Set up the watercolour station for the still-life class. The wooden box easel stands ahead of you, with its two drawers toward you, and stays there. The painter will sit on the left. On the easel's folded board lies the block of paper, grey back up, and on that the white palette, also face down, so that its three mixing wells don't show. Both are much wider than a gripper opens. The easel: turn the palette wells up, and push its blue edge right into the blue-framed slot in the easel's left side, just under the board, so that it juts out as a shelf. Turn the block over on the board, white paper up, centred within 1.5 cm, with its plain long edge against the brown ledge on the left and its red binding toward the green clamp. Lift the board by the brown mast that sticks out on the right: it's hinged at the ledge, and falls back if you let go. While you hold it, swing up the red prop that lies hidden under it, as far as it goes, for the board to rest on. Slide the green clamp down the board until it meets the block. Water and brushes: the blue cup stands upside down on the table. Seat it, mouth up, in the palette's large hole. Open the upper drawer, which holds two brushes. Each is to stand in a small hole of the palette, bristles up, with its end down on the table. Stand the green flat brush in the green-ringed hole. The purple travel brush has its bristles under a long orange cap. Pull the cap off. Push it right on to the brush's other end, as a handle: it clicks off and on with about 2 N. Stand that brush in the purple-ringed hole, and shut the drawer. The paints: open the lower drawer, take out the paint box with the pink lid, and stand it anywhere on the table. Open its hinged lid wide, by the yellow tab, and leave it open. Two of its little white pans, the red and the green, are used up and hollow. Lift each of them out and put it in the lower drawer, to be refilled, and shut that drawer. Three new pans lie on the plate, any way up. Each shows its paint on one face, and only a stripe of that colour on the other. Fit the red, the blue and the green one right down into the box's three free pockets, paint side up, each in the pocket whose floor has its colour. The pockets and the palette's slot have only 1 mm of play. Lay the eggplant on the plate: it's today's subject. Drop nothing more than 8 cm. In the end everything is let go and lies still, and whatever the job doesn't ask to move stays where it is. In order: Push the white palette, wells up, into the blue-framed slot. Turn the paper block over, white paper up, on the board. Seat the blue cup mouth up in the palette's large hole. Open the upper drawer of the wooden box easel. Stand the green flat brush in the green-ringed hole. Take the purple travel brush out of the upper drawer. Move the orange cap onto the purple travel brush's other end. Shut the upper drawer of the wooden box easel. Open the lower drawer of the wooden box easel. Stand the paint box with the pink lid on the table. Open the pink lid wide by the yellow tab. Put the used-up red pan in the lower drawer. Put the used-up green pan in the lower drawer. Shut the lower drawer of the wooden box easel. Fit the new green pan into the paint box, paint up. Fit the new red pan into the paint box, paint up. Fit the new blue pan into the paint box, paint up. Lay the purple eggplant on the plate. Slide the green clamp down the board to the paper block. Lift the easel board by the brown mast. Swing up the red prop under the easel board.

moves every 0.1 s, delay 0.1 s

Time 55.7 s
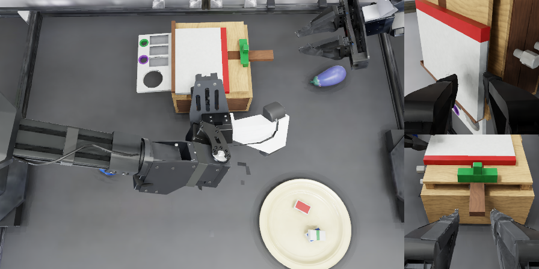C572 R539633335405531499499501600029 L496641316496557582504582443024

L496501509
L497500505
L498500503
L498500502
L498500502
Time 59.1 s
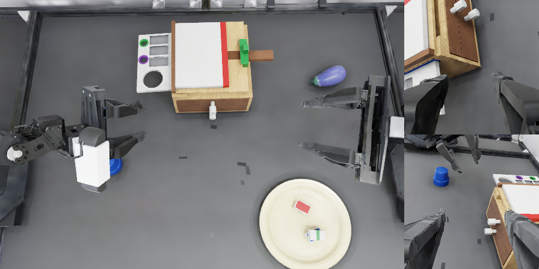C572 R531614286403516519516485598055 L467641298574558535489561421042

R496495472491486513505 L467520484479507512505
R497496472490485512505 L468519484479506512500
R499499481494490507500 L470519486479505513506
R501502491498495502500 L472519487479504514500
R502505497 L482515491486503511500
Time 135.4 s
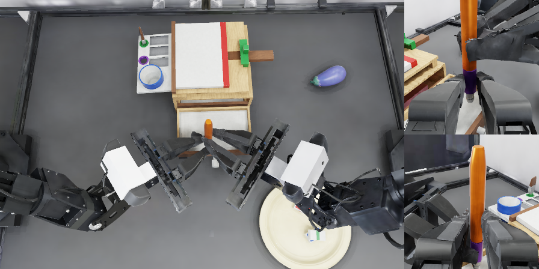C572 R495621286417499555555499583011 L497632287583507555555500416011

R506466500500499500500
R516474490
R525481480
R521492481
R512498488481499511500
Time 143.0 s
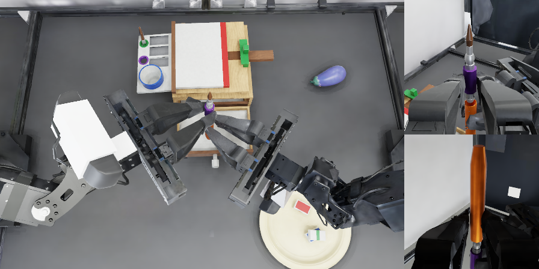C572 R496610287416500554446500416011 L498596287584509554554499416011

L502511499
L501508499
L500504499
L500505499
L500505499
L500505499
L500505499
L500505499
L500505499
L500504499
L500503500
L500503500
L500503500
L500503500
L500502500
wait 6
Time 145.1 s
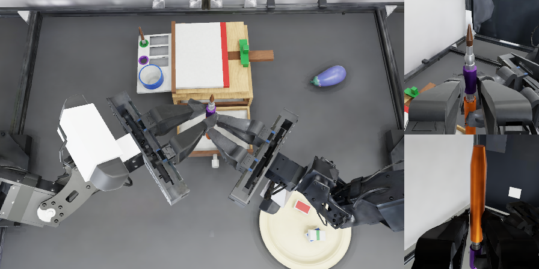C572 R496610287416501554446500416011 L498598287583510554555500416011

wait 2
L500498500
L500498500
L500502500
L500506500501500501490
L500509500
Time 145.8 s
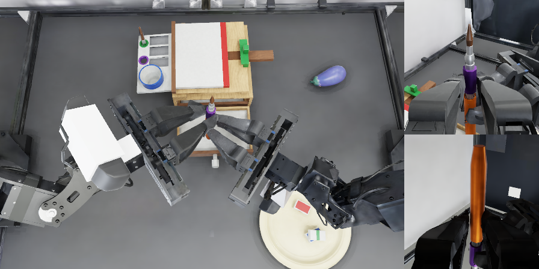C572 R496610287416500554446500416011 L498599287583510554555500416011

L500509500501500502490
L500510500
L500507500
L500504500499500500490
L500503500
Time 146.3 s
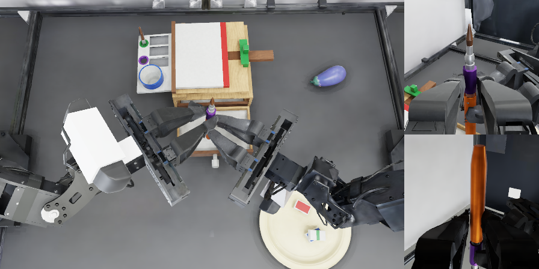C572 R496611287416501554446500416011 L498599287583509554554501416011

L500504500
L500504500
L500504500
L500504500
L500503500
L500503500
L500503500
L500503500
L500503500
L500503500
L500503500
L500503500
L500504500
L500503500
L500507500
L499510501500499502490
L499510501
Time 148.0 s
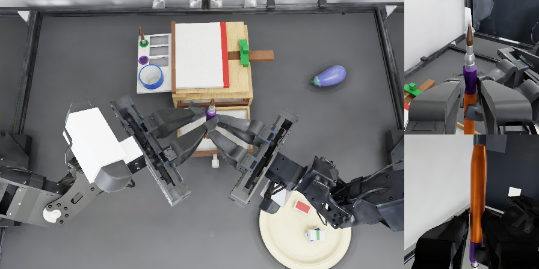C572 R496610287416500555446500416011 L498600287583509554554500416011

L499512500501500502490
L499512500
L500507500500500501490
L500504500499500500490
L500504499
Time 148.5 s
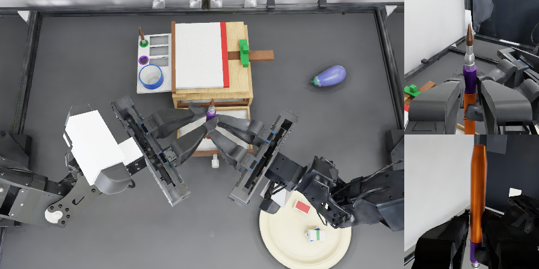C572 R496611287416501555445500416011 L498601287584508554554501416011

L500505500
L500506500
L500506500
L500506500
L500506500
L500506500
L500506500
L500506500
L500506500
L500506500
L500506500
L500506500
R500499500500500500517 L500506500
R500499500500500500517 L500506500
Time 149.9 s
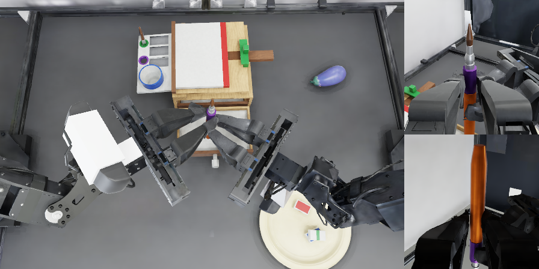C572 R495610287416500554446501416015 L499602286584509554554501416011

R501502502500500500512 L499503500
R502505502 L499495501
R501505502 L499495501
R501505501 L499496501
R501504501 L499496501
R501505501 L499496501
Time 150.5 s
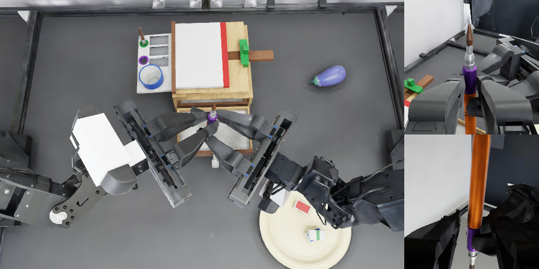C572 R495609286416499554446500416027 L499604286584510554554501416011

R501504501 L499496501
R501504501 L499497500
R501503501
R501502501
R500502501
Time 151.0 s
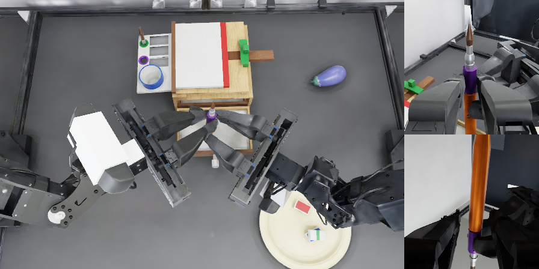C572 R495610287416499554446500416027 L498603287583510554554500416011

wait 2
R513501493
R527500487
R527496485
R525495478
R526497476
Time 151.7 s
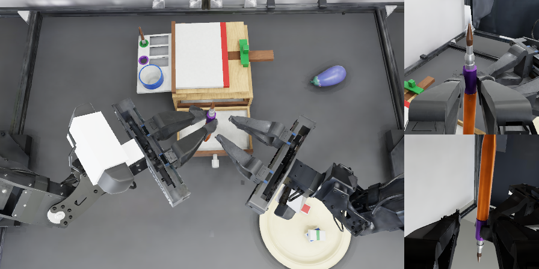C572 R503611284416501555445500416027 L498603287584509554554500416011

R518497480515499491500 L491502511503502498490
R510496489530499482500 L481503523506504496490
R503497497532500481500 L479504527507504496490
R502496499535500479500 L479506531507505496490
R501497499541500476500 L479508531506507496490
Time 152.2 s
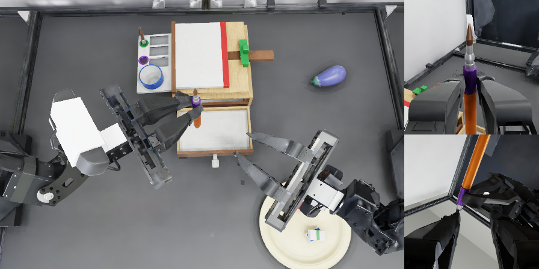C572 R508611279416501554452545425027 L492603294587501550550504413011

R501496498532500481500 L483507525504506497490
R501497498533500480500 L483508526503506498490
R501497498539500476500 L481510527503507499490
R500496498532500481500 L484508525502504500490
R500496498533499481500 L483511527500504501490
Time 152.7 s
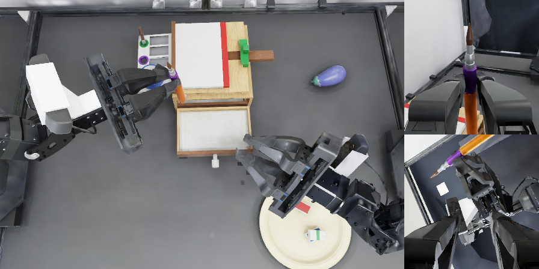C572 R508611279417501555478591464027 L483606307590494542543506410011

R500496498539499477500 L482512526499506501490
R500496498532499481500 L483511526499503502490
R500497498533499480500 L485506530499502502490
R501497498540500476500 L487502530498504501490
R501496498533500481500 L488501528498503501490
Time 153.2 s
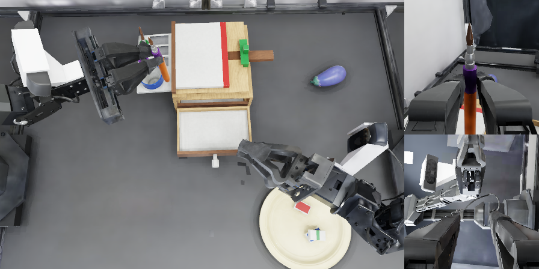C572 R508611278416501555513597519027 L477608316594495535535505406011

R501496498532500481500 L486506531498502503490
R500496498536500478500 L487510531497503504490
R500496498532499481500 L488509532497502504490
R500496498533499481500 L485511533496502506490
R500496498537499478500 L483513532495503508490
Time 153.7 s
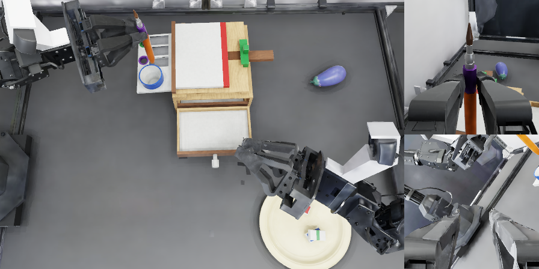C572 R508611278417500555539571559027 L471611327595501531531503405011

R500496498533499480500 L484512531495502507490
R500496498536500478500 L488522520496500505490
R500496498539500477500 L492530507496500504490
R500496498531500482500 L496527501496500502490
R502498499510494493500 L497516503498499500490
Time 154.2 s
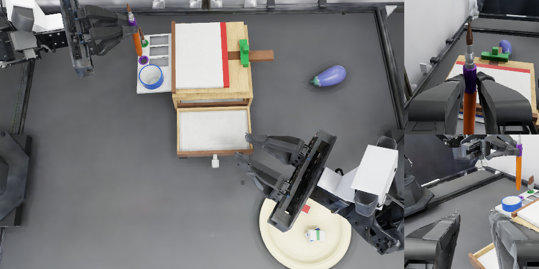C572 R508611279417500555555510583027 L466618334596511527527501404011

R504501499494488501500 L499505506501498498490
R504503500486484503500 L499502506
R502505500484484502500 L499503505
R501506499484485501500 L498504505
R500507497484485500500 L498504504
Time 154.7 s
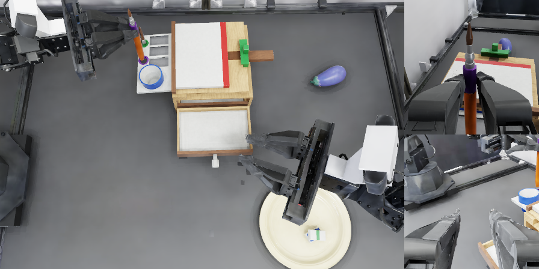C572 R509613278408505538539519590027 L466620334596509527527503404011

R499506497483486498495 L498504504
R498505497482487497495 L498505504
R497506497483489495495 L499503504
R496508498485491493500 L499501502
R496505498490493495500
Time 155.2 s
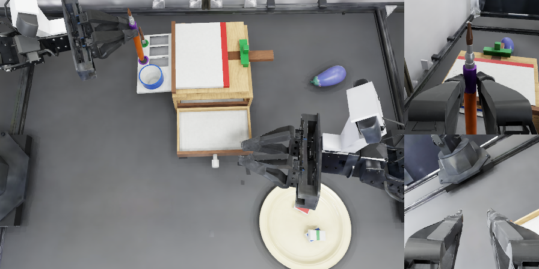C572 R508618277403519516523546586021 L465621335595509528528501404011

R497503499493495495500
R497501498493496495500
R497501499493497495500
R496501499492497495500
R496497500495498497500
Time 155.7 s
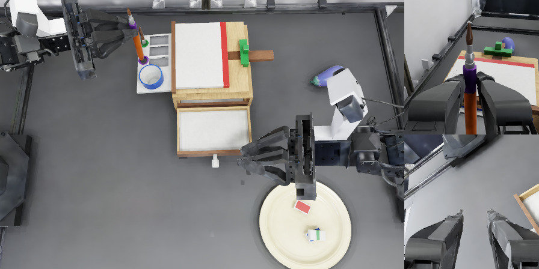C572 R508622277405530508523554581021 L465621335595509529529501404011

R496494500
R496492500
R496492500
R496491500
R496491500
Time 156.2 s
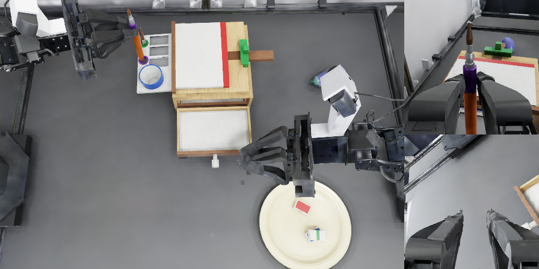C572 R508623277406533505524556580021 L465621335595509529529501404011

R497493500
R498496500
R498498500
R499498500
hold
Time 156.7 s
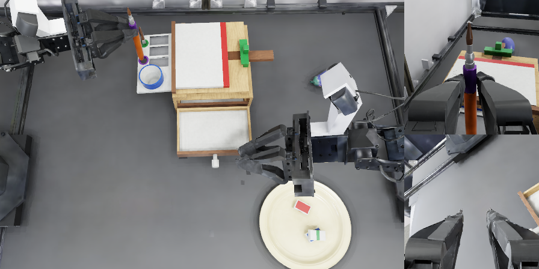C572 R507621277405531505523556580021 L465621335595509529529501404011

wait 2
R500505500496500494495
R499508500491500487495
R499514501490501481495
R500516502492502479500
R498517501493503478500
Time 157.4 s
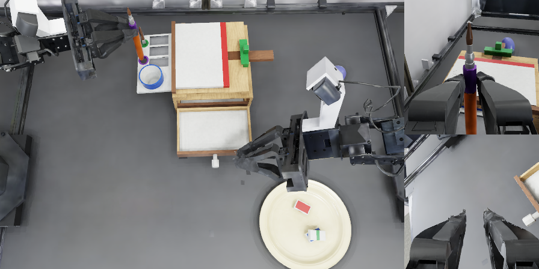C572 R507624277412548502534560573015 L465621335595509529529501404011

R497518501492503478500
R498520501493504477495
R499519501494505477495
R501518501499507477500
R502517502502508478500
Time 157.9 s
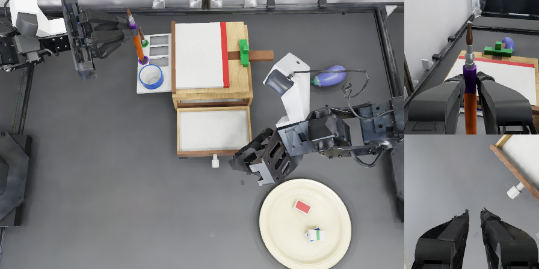C572 R506630277430572500556554563011 L465621335595509529529501404011

R501515501507509480500
R502515498511509482500
R502514497514509485500
R501513498516510487500
R501512499519510492500
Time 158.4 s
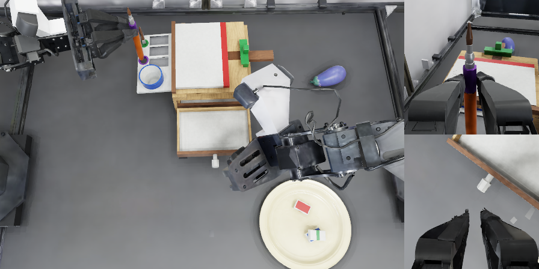C572 R506636278453587519578530555010 L465621335595509529529501404011

R502511500521509495500
R501511500522508498495
R500510500522509499495
R501514501523509499500
R503516502523509498500
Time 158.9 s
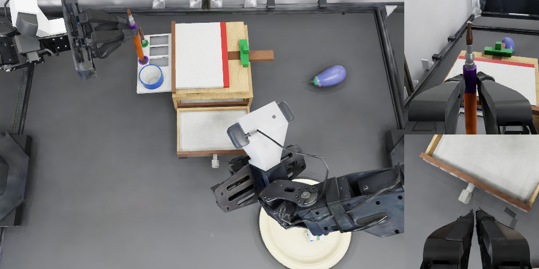C572 R507642279466578553589509545002 L465621335595509529529501404011

R507526503518506497496
R509532505514504497500
R511536507510503496500
R509523515507501498500
R505509522503500500500
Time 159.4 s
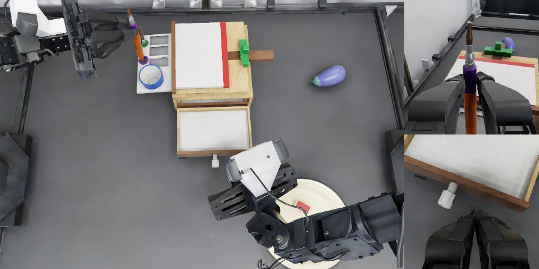C572 R508654281472568568592499539000 L465621335595509529529501404011

R503501532
R503498543
R504496533
R504496535
R503496535
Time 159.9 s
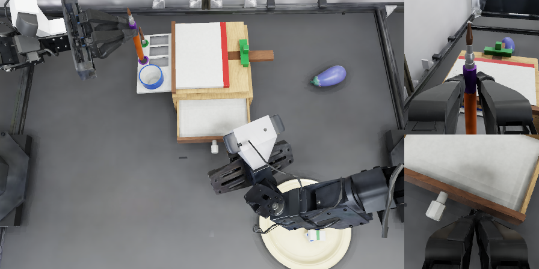C572 R508655292472568568592500539000 L465621335595509529529501404011

R503496533
R503496530
R504496525501500501500
R504496523
R504496520
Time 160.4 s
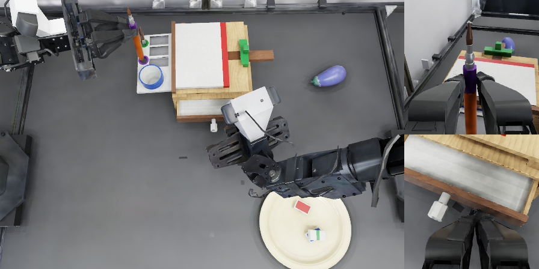C572 R507655304471568567592501539000 L465621335595509529529501404011

R504497517
R504496511
R504497510
R504497510
R503497512
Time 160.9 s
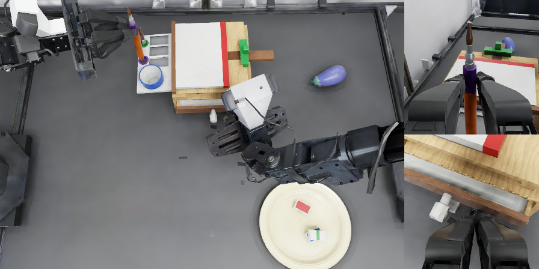C572 R507655308470568567592502539000 L465621335595509529529501404011

R503497513
R503497512
R503498509
R503497506
R503497505
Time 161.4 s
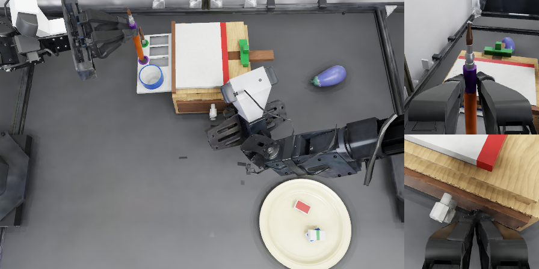C572 R507655311470568567592502539000 L465621335595509529529501404011

R503498505
R503498505
R503498503
R503498502
R502498501
R502499501
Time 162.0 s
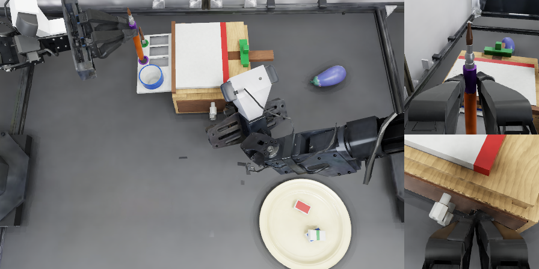C572 R507655312471567568592501539000 L465621335595509529529501404011

R502500500
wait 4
R502489489 L500502500500500498490
R504478479500499500500 L500503501501500497490
R505470472500498500500 L500504501502500496490
R503479474499497500500 L499503501502500497490
